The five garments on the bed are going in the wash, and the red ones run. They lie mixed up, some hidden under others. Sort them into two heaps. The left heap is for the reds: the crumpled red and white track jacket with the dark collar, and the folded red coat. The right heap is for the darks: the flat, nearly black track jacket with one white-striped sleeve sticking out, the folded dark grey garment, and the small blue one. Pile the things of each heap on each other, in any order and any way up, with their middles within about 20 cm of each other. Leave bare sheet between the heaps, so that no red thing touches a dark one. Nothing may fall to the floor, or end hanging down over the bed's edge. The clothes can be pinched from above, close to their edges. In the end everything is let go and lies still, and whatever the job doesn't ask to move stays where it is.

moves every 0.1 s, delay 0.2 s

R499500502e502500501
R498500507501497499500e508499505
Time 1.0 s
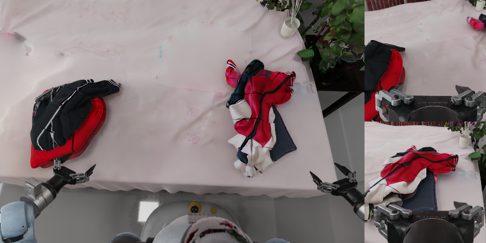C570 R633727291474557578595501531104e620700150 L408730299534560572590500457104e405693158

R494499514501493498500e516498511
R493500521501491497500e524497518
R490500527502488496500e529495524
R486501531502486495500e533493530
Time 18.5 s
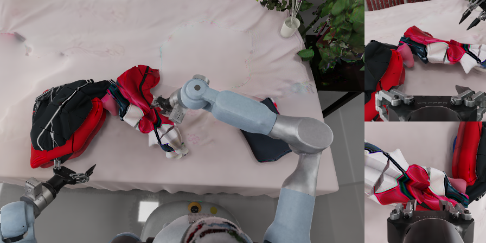C570 R475728349448583519422444529048e596669300 L408730299534560572590500457104e405693158

hold
R501498502
R501498502
R501498503
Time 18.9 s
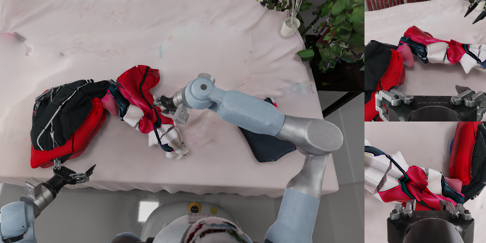C570 R476725348447583520422444528049e599666298 L408730299534560572590500457104e405693158

R501498503
R501499502
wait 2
R503500502e501498499
R513503505500501497500e503492497
R527505509501502493500e506483495
R541506513501503490500e509475491
R555505516501505489500e513468487
R570503521501507487500e515462482
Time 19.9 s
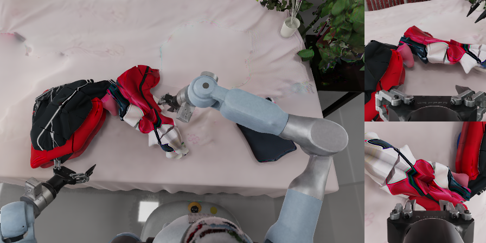C570 R486727352455587522418450529049e602659295 L408730299534560572590500457104e405693158

R584498522501509485500e516458477
R595492521500512485500e517456471
R605484518500514486500e519455465
R614477513500516487500e520455459
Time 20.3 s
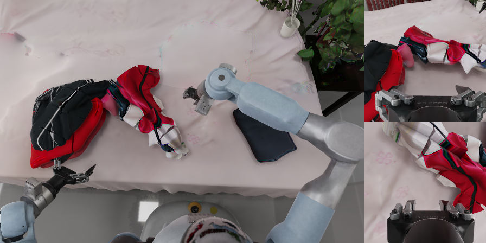C570 R518727361477593527414467540049e608644286 L408730299534560572590500457104e405693158

R618471505500518489500e520458454
R619467496499519492500e520462449
R617464486499520495500e519467446
R613464477500521497500e519473444
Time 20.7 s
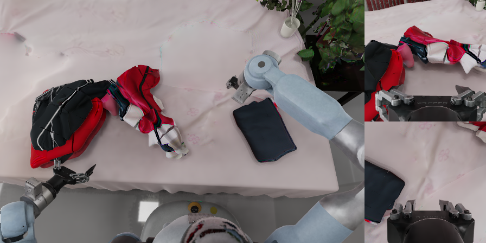C570 R566717364499596529423481560049e617627269 L408730299534560572590500457104e405693158

R605467467499520500500e518480443
R594472460499519503500e517486444
R584477457500519505500e516492446
R571484455500517507500e514497449
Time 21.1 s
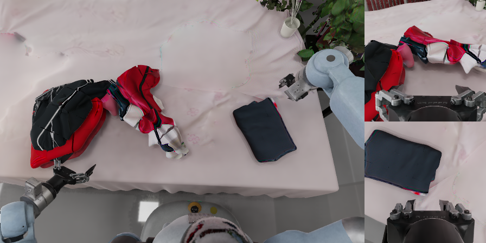C570 R610704353507596526443482580049e625618247 L408730299534560572590500457104e405693158

R559490455500515508500e513501454
R548495458500513509500e512504459
R538499463501511509500e510506465
R529501469501509508500e508507471
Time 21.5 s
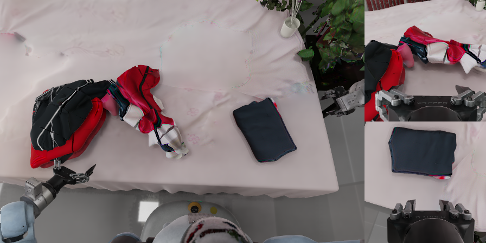C570 R636699336502597524464478591049e631618228 L408730299534560572590500457104e405693158

R520503475500506507500e507507478
R513503483500504505500e505506485
R508502490501503503500e503504490
R502500496e501501495
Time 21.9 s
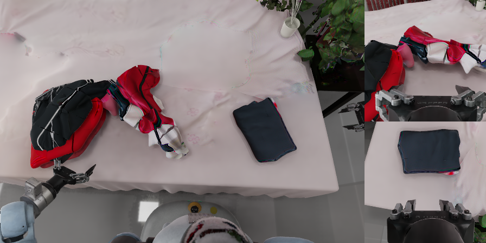C570 R646700325495597525476475594049e635620218 L408730299534560572590500457104e405693158

hold
R498500501
R498500501
hold
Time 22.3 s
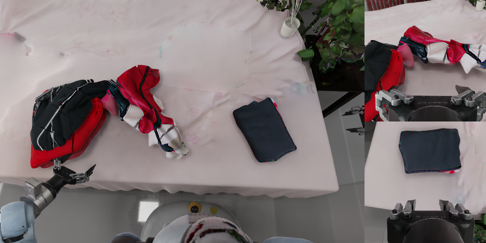C570 R646700324494596526477474594049e635621217 L408730299534560572590500457104e404694159

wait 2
L501500503501501500500e498501503
L502500511503504499500e491505511
L504500523505508498500e481509523
L505500533506512497500e473512536
L507500541507515498500e468512547
L506501547508517500500e467509556
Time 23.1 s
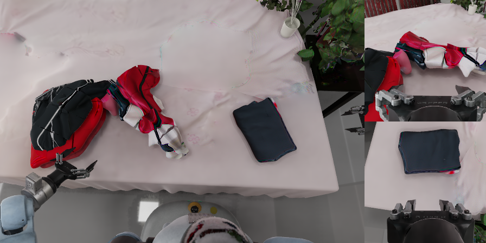C570 R646700324494596526477474594049e635620217 L411730310546554571583502444104e395696170

L507502549508519503500e467502564
L504503550508520506500e469493570
L499502549507521511500e473483574
L489501546505521516500e479472575
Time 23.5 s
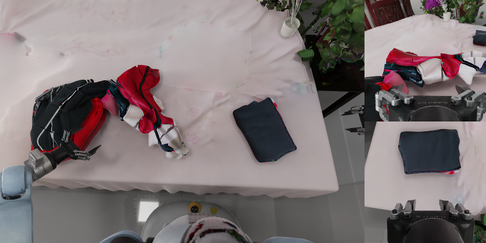C570 R646700324494596526477474594049e635620217 L415730327561549562565513425104e384695191

L478495542505520519500e486461570
L464488538504517522500e493452562
L451480532503514525500e500446552
L444472525503511527500e505446542
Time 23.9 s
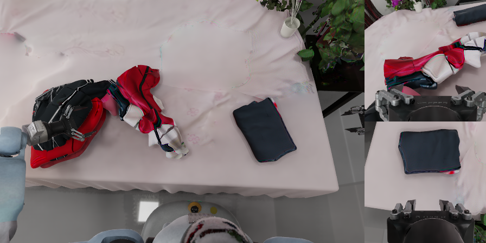C570 R646700324494596526477474594049e635620217 L407728343563563545533532411104e377681218

L438463518503508526500e509445530
L437456510502505524500e512449521
L444457505501502520500e512457514
L456465501501501515500e510468508
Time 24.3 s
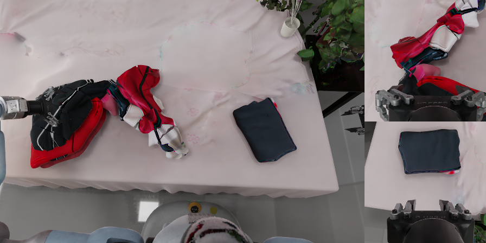C570 R646700324494596526477474594049e635620217 L384715349541582539505540409104e378661233

L472477500501500509500e506482504
L488491499500500504500e502493501
L497499499
hold
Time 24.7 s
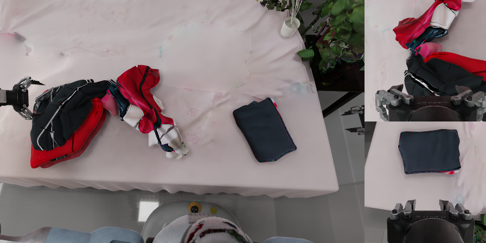C570 R646700324494596526477474594049e635620217 L373705349530587538497541409104e381651237

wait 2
L498501501e500499500
L496503505501499503500e501497502
L492507510501499506500e503494504
L491510513501500508500e505490507
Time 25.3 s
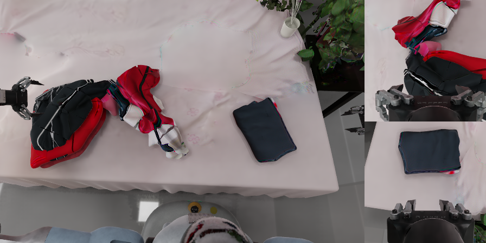C570 R646700324494596526477474594049e635620217 L371706350527588539497541409104e382650237

L487514516501500510500e507487510
L483517517501501513500e509486512
L482518519502503515500e511484514
L482519520502504516500e513482515
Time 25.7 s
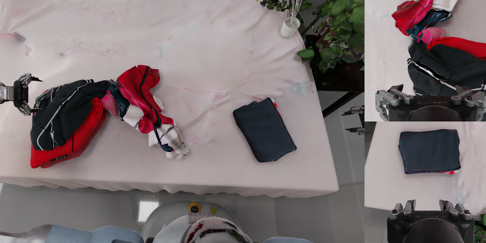C570 R646700324494596526477474594049e635620217 L365710357514590541491543410104e384645241

L482519519501506517500e515482518
L483518519501508518500e517482520
L485518518501510518500e519482520
L489518515500512517500e520482521
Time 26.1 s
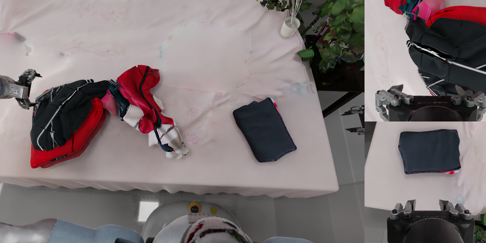C570 R646700324494596526477474594049e635620217 L357716366495589545472542413104e390638248

L492518513499514516500e522483522
L496518510498515515500e524485523
L499519506497516514500e525486523
L503519502495517512500e526488523
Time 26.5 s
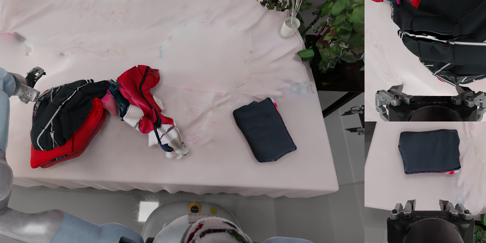C570 R646700324494596526477474594049e635620217 L353722373483586547446532422104e399631257

L505519498493516511500e526490523
L507518495493516509500e526492522
L509518491492516507500e526493520
L508518486491514506500e525495519
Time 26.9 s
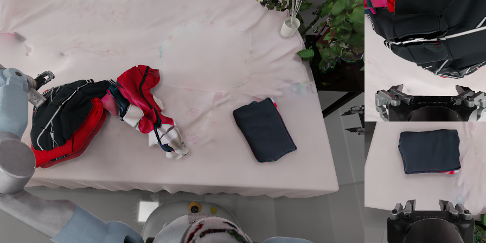C570 R646700324494596526477474594049e635620217 L356728375481587546424517437104e409626267

L509515485491512504500e524496518
L508513483491511503500e522497516
L505511484492509503500e520498513
L505510485493507502500e517499511
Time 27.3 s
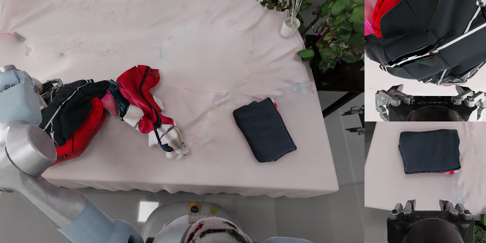C570 R646700324494596526477474594049e635620217 L361734369485591538412504453104e419624275

L505508486494505501500e514500509
L503506489495504501500e510500506
L502504493497502500500e506500504
L501502497e502500502
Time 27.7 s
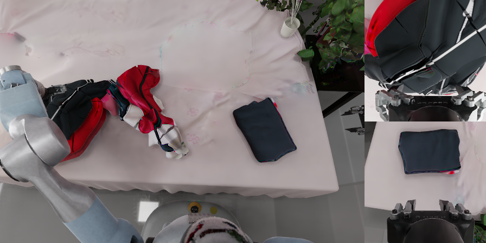C570 R646700324494596526477474594049e635620217 L363736365486594532409500459104e424624278

hold
hold
hold
hold
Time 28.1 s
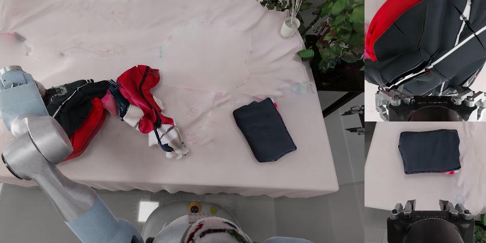C570 R646700324494596526477474594049e635620217 L363736364486594531408500460104e425624279

L500502500500500500460
L500504500500500500460
L500505501500500500460
L500505501500500500476
L500505502500500500488e507503507
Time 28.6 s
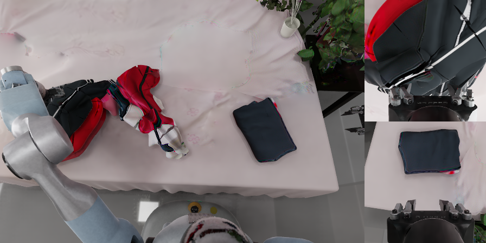C570 R646700324494596526477474594049e635620217 L363737364486594531409500460062e425625280

L500504502e508503508
L498504501
L498504501
L499504502
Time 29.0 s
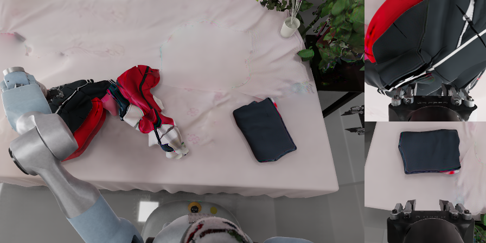C570 R646700324494596526477474594049e635620217 L363739364487594531409500460051e426626282

L500504502
L500504502
L500502501e506502505
L499502502e507503506
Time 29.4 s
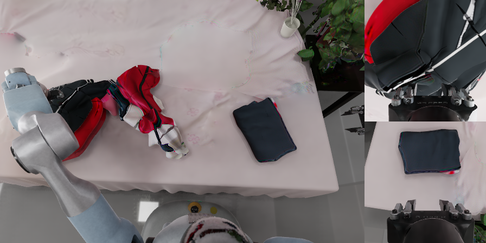C570 R646700324494596526477474594049e635620217 L363741365486594531408500460051e427627283

L498503501
L498504502
L499504502
L499504502
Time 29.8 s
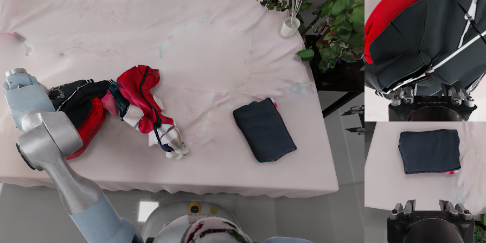C570 R646700324494596526477474594049e635620217 L363742365486594531409500460051e428628284

L499504502
L499504503e504504505
L499504503e505505506
L498504502
